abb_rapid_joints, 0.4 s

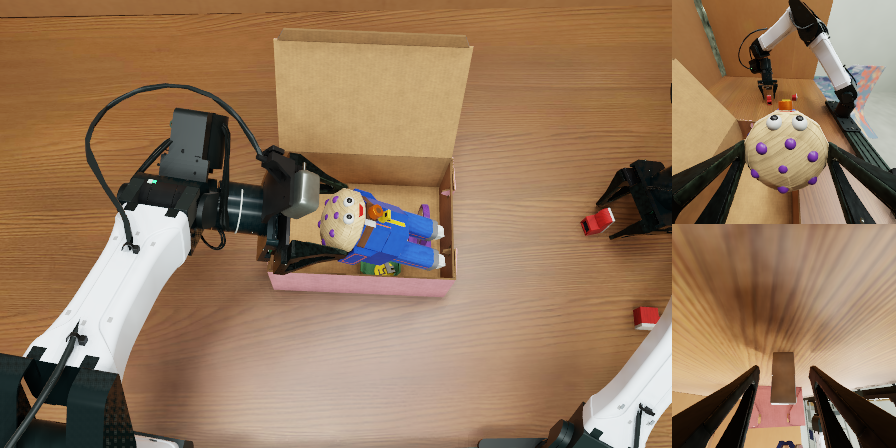R joints -30 137 105 -80 -21 44, 345 -388 31, -10 49 -87, -98 -18 1, 50. L joints -11 90 61 -35 72 61, 281 30 224, -5 -96 -28, -100 4 4, 77. Camera 23 42 902, 35 -1 -94, -3 -100 0
T_ROB_R: MoveAbsJ [-30.3,137.0,104.9,-79.9,-21.4,44.4], vmax, fine, tool0;
T_ROB_R: g_MoveTo 49.6;
T_ROB_L: MoveAbsJ [-10.9,90.5,61.0,-35.0,71.5,60.6], vmax, fine, tool0;
T_ROB_L: g_MoveTo 76.9;

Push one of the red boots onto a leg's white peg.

T_ROB_R: MoveAbsJ [-29.6,135.3,99.9,-76.0,-21.8,45.0], vmax, fine, tool0;
T_ROB_R: g_MoveTo 49.8;
T_ROB_L: g_MoveTo 36.2;
